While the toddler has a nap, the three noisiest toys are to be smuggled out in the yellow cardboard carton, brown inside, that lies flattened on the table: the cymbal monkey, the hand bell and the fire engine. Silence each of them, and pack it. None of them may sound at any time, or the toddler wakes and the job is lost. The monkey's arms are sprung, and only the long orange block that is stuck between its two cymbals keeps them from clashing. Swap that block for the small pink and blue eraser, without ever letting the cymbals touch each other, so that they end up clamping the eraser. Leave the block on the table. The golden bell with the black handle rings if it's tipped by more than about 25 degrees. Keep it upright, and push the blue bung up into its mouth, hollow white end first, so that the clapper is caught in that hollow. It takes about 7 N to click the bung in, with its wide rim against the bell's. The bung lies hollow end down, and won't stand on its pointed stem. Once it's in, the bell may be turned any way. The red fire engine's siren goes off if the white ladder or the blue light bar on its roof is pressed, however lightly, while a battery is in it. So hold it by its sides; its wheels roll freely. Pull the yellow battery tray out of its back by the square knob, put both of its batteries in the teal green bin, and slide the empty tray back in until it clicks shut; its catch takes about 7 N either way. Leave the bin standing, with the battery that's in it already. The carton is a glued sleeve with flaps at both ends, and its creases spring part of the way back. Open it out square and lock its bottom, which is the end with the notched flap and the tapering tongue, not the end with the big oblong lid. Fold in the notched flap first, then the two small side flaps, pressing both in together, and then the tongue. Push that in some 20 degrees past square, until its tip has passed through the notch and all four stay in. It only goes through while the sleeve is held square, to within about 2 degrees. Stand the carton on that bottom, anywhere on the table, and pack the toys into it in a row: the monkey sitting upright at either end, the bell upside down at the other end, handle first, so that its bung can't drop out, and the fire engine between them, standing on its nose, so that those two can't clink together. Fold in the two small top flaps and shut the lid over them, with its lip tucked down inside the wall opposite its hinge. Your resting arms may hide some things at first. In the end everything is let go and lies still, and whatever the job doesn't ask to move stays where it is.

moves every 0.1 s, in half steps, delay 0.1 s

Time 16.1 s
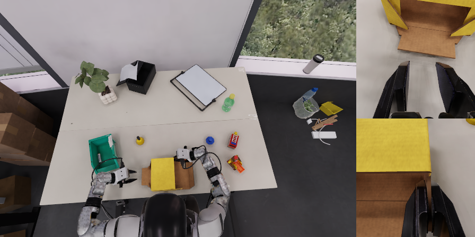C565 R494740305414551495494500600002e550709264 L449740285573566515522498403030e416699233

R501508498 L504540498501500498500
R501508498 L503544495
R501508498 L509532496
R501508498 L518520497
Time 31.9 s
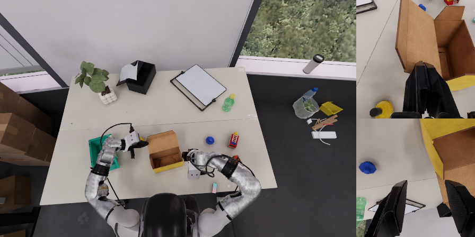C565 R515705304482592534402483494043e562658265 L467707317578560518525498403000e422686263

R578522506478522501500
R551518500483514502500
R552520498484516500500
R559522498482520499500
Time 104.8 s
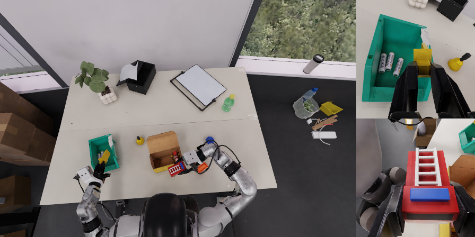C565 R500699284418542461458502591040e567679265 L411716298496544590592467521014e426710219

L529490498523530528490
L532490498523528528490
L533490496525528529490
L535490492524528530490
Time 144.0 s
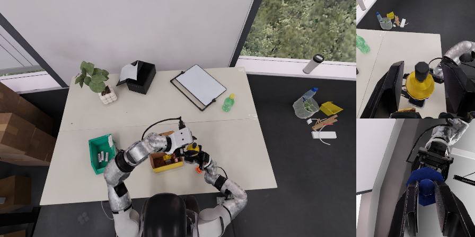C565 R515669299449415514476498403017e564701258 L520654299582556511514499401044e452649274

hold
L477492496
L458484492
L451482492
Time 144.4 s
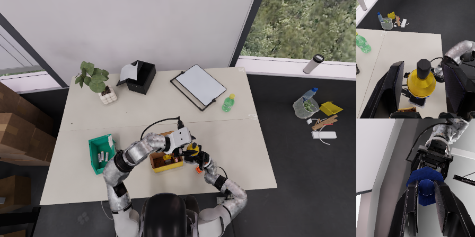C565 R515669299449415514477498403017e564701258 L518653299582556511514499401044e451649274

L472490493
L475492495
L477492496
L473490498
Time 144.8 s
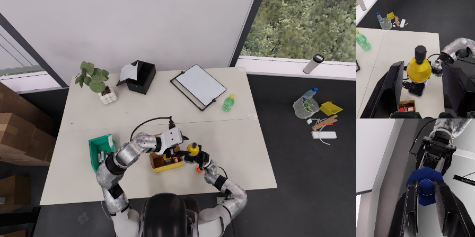C565 R515669299448415514477498403017e564701258 L512650297583555510513498401044e446648272

L479494497
L482496499
L485496498
L484496500
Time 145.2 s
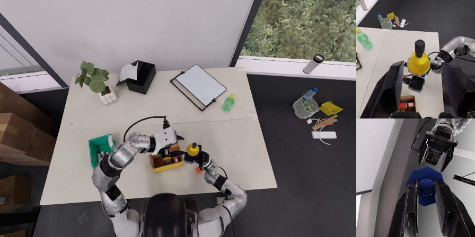C565 R515668299449415514477498403017e564700258 L508649297583555510513498401044e444647271

L484496500
L488498500
L493500500
hold
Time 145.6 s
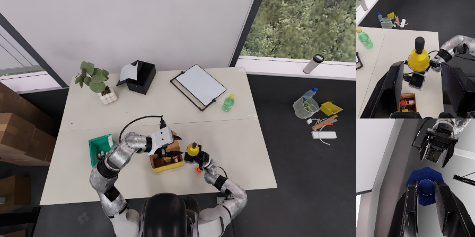C565 R515668299449415514477498403017e564700258 L506648297583555510513498401044e443647270

hold
hold
hold
R494502506488496497490 L483526502501500491460
R489504510477492496490 L468550500501502478460
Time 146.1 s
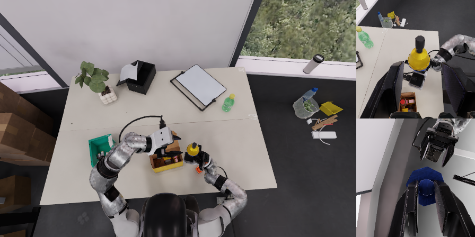C565 R515668299448416514477498403017e564700258 L505649297582556511514499401037e441648270

R487506511474488494490 L467552492503506471470
R485508510471488494490 L476546477509510473490
R486508513471490494490 L472542481512508472500
R486510513471490494490 L466546483510506471500
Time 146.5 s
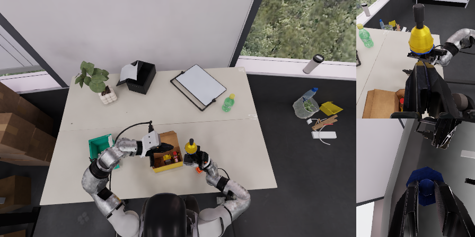C565 R513669300444420523482484403017e566697257 L497661299589544512515495401000e429661268

R486510513469490493490 L466542483511506474500
R485510514468490495490 L464538482512506475500
R484510511468490495490 L462538485513506478500
R484510511468490495490 L459540487513504482500e471534446
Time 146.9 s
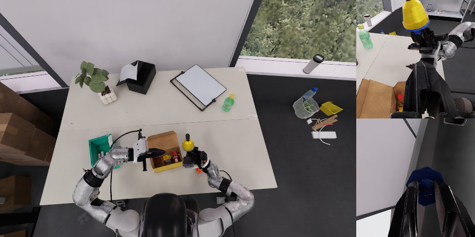C565 R511670302440427533487468406017e569694256 L489672297594531512515494401000e419672258

R484510511468490495490 L455536490514504485500e478524450
R484510511470490496490 L454536492512502488500
R486512513468492495490 L450532494514500492500
R484512511468492495490 L449536496512498495500
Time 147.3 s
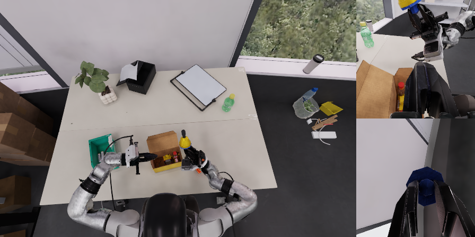C565 R508671304436436542491452413017e570690256 L480682296596524513515495401000e415676249

R484512511469492493490 L448540497511498497500
R484512511468492495490 L446540496509496501500
R484512511468492495490 L445544495507494504500
R484510511468492495490 L445544495505494507500
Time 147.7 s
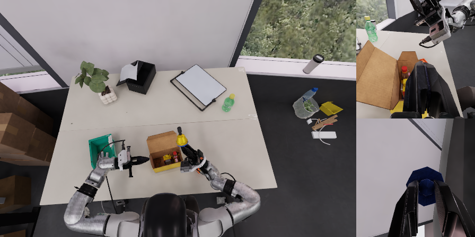C565 R505673306431446549493438422017e571686255 L471692295596523516517497402000e413676243

R485510510468494495490 L445542495504492509500
R487510511468494495490 L441546493499490513500
R487510511470494496490 L440548492498490515500
R485508510470494496490 L440548492497490517500
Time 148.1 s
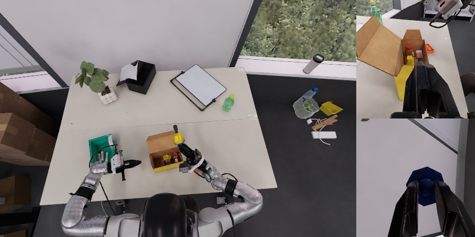C565 R502675308427459555494424435017e572683255 L460701294593530521523498403000e413673240

R485508510468496495490 L438550491495488520500
R486508508469496493490 L438550491493486524500
R485512510465496493490 L461530496496490514500
R482514510459496495490 L482512499500496507500
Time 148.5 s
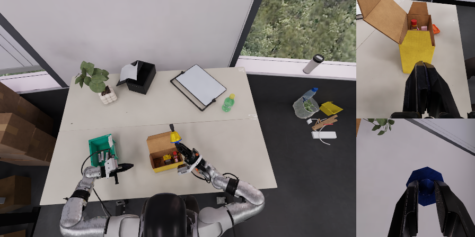C565 R499676309424472559492414449017e572679255 L450710292587541526529498404000e413671239

R481514509455496494490 L496502500
R482514508453498493490
R484514507452498491490
R484514504452500491490
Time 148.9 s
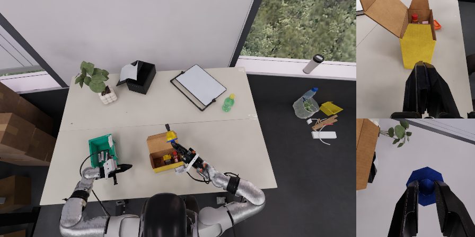C565 R495678310421491561489404473017e572676257 L449711292587543526529499404000e413671239

R485514505454502492490e494500515
R486514504453502493490e492504518
R486512504453504493490
R487510502453504493490
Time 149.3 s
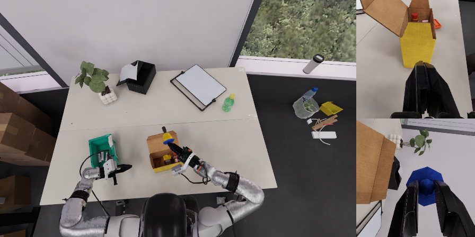C565 R491681309421513560483401500017e570675259 L449711292586543526530498405000e413671239

R487512502453506493490
R490516501453506493490
R490514501453508493490
R494516503451510492490
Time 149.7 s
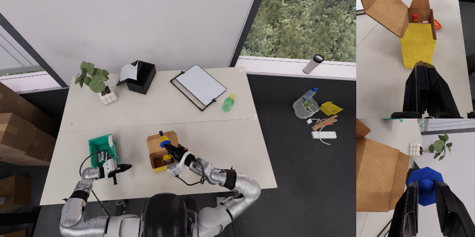C565 R488683307422533554477406526017e567673264 L449711292586543526530499405000e413671239

R494516503451512492490
R492518502451512492490
R492516502454514492490
R493518500454514492490
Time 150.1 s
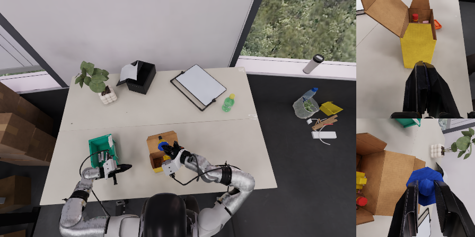C565 R485685306427552545473418551017e562671270 L449711292586543527530499405000e413671239

R495520501452516491490
R494522503451516492490
R492520502453516493490
R490520501453516493490
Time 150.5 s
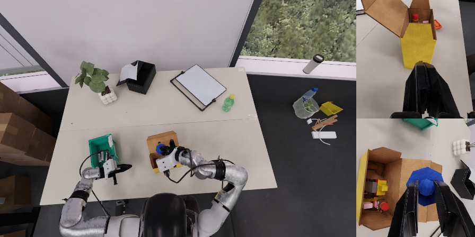C565 R483688304433567533472437572017e555668275 L449711292586543527530499405000e413671239

R492520502454518492490
R490518501454518492490
R493518500454520492490
R491516499454520492490
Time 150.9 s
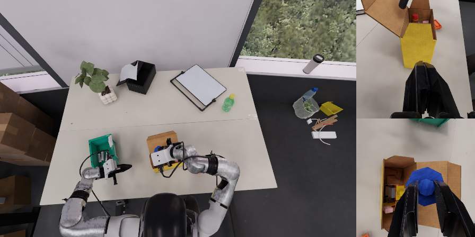C565 R480692302439577518475460588017e548666279 L449711292586543527530499405000e413671239

R495512501469514493490
R495510501473512496490
R495510501474512497490
R489508498473512496490
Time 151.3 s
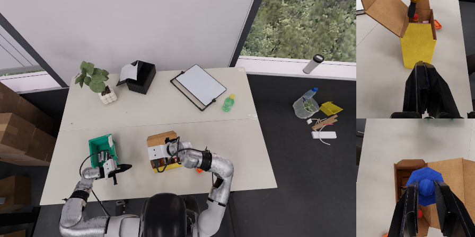C565 R479694301444583507480479596017e543665281 L449711292586543527530499405000e413671239

R491508499473514496490
R493508500471514494490
R492510498471514494490
R496504502480510498490
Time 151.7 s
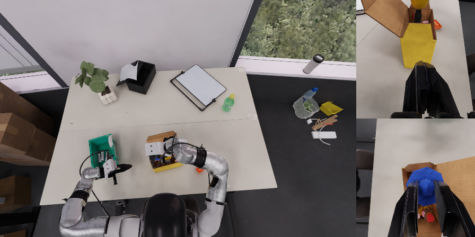C565 R477696300447585497486495599017e538664282 L449711292586543527530499405000e413671239

R501500503491506499490
R501498503
R499498502
R500496504
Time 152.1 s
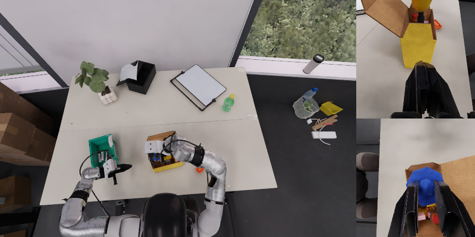C565 R477697300448585493489501599017e536664282 L449711292586543527530499405000e413671239

R500496504
R500496504
hold
hold
hold
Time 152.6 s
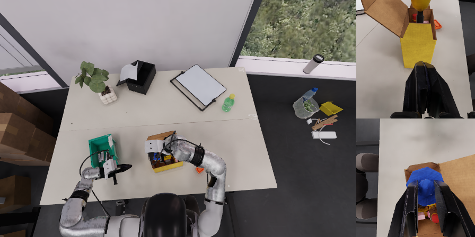C565 R477696301448585493490501599017e536664282 L449711292586543527530499405000e413671239

hold
R498526499
R499552502
R497570501
R494568499
R492568498
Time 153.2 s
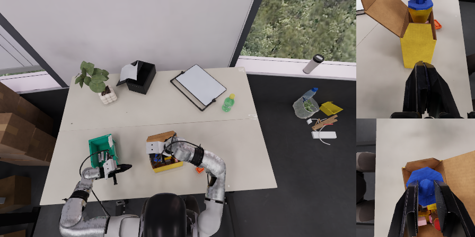C565 R477705301448585492490504599017e537669283 L449711292586543527530499405000e413671239

R492564498
R496544500
R497538501
R497534501
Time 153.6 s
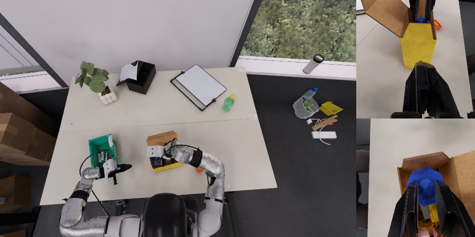C565 R476715300447585492490504599017e537677283 L449711292586543527530499405000e413671239

R496536500
R497528501
R498522499
R498518499
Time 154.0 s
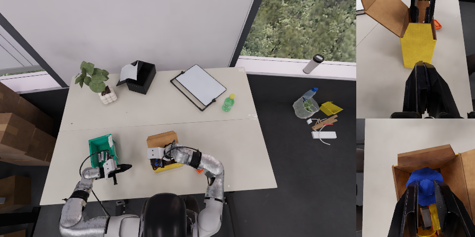C565 R476721300448585492490504599017e538680283 L449711292586543527530499405000e413671239

R498518499
R497514501
R497514501
R497516501
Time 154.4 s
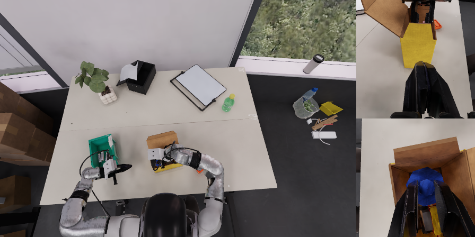C565 R476723299448585492490503599017e538682283 L449711292586543527530499405000e413671239

R499516502
R499508502
R499504502
hold
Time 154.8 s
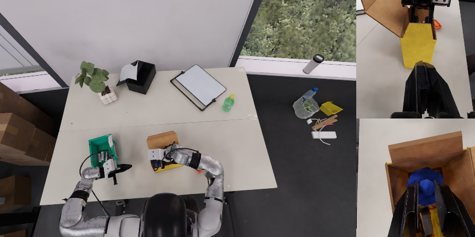C565 R476725299448585492490503599017e538683283 L449711292586543527530499405000e413671239

hold
hold
hold
R499500497502500501514
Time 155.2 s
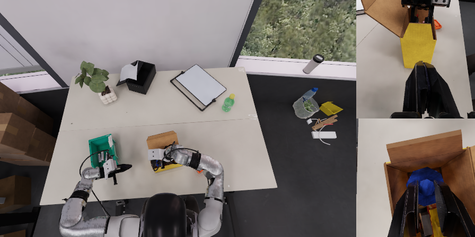C565 R476726300448585493490503599017e538683283 L449711292586543527530499405000e413671239

R499500497500500500511
R498498499500500500508
hold
hold
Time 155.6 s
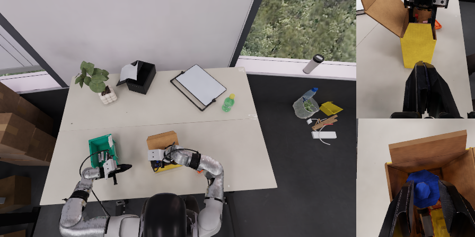C565 R476726299448585493490502599027e538683283 L449711292586543527530499405000e413671239

hold
R503462502
R506426501
R527416504498500503500
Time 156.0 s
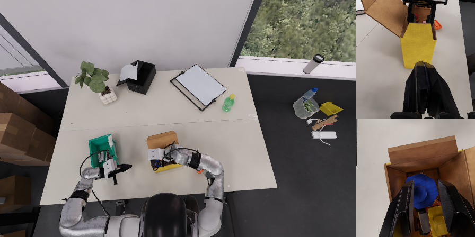C565 R476722301448585495490500600027e538681283 L449711292586543527530499405000e413671239

R544428505495500504500
R555442509494498506500
R558444511496498507500
R561446515498498508500
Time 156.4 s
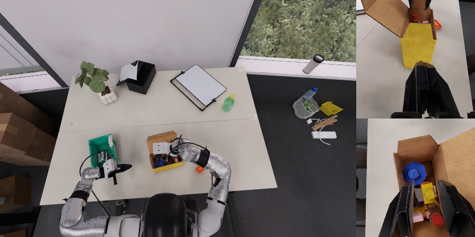C565 R484709303446584494491501600027e544673281 L449711292586543527530499405000e413671239

R563446516499498506500
R540464512
R519484507
R503500502
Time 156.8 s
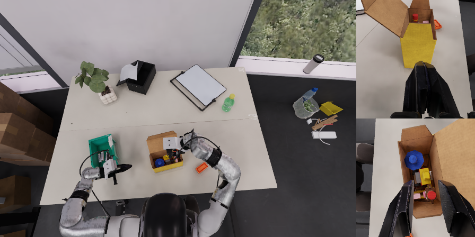C565 R492701305443582492489502599027e550669278 L449711292586543527530499405000e413671239

R505502503
R505502503
R503502502
R503502502
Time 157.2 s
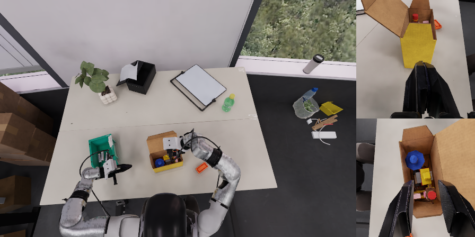C565 R492701305443582492489502599027e550669278 L449711292586543527530499405000e413671239

hold
hold
hold
hold
R525502508502512513472 L520502509
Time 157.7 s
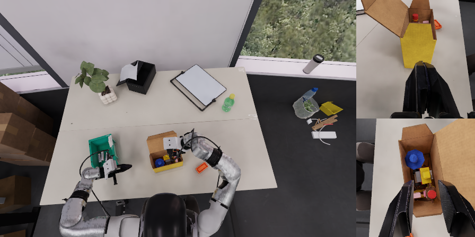C565 R493701305443582492489502599027e551669278 L449711292586543527530499405000e413671239

R553506517503524523472 L541506517500502500500
R565504520504530533486 L556510519498506499500
R556500514507524536500 L559514518497506501500
R549506512507524539500 L556516519498506503500
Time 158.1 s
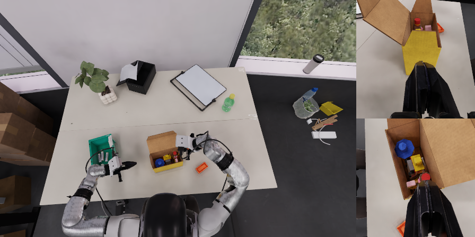C565 R504704309434575503506501600000e560674272 L455711296587541527529499404000e413675240

R546512513507524539500 L556518519497506505500
R532526509510526538500 L536516510496504502500
R519536507510526538500 L518512501
R472520493510516527500 L530504504
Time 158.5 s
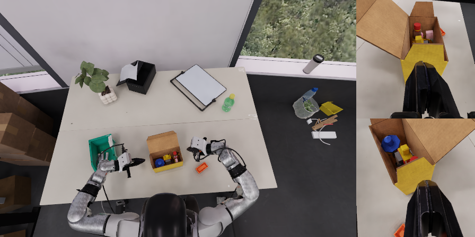C565 R514712311423561517524503597000e569681262 L463713299587542524527499404000e413682244

R435498488507506516500 L557500510
R438486487505500507500 L552498507
R449510484 L544516505
R456526484 L543528506
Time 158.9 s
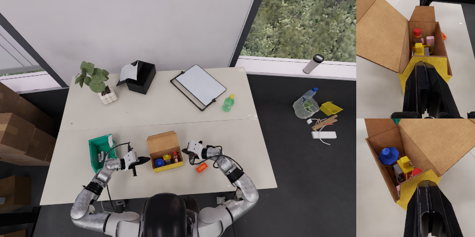C565 R506713310419554525529500596000e569685260 L470713301587542524528498404000e414685247

R457532482 L543532506
R471534483 L530532504
R486524487 L516518500
R492514490 L510508499
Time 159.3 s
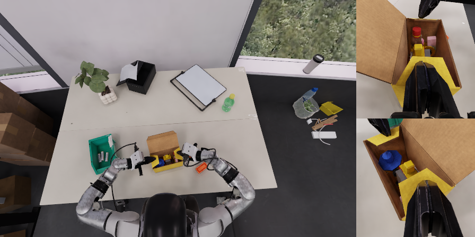C565 R501717309419553525530500595000e568688261 L476718302588542524527497404000e416689249

R519496507 L478492490
R543486521 L451482481501500503500
R560480533 L437472477
R544478551501500505500 L441464477
